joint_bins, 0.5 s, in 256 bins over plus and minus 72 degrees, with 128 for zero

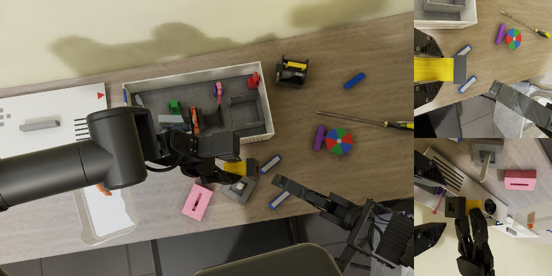R joints 111 -73 -41 -150 67 13 -8, 214 -130 195, 57 68 -45, 19 43 88, 56. L joints 101 136 82 -127 58 44 -24, 259 -42 155, -22 -61 -77, -97 18 13, 33. Camera 202 34 990, 16 -3 -99, -16 -99 0

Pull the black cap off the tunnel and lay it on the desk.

126 122 131 128 127 134 130 133 128 128 128 128 128 128 128 0
